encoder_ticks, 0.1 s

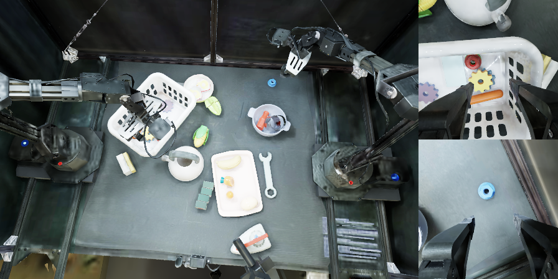R joints -67 6 21 14 50 -47, 348 -270 104, 14 25 -96, 90 -44 1, 48. L joints 17 -11 34 -9 62 53, 62 188 126, -12 -12 -98, -84 55 4, 44. Camera -249 -24 942, 34 2 -94, 6 -100 0
1290,2113,2292,2206,2616,1513,48,2246,1923,2438,1941,2755,2654,44

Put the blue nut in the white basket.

1289,2137,2319,2240,2555,1462,50,2195,1878,2392,1951,2819,2590,45
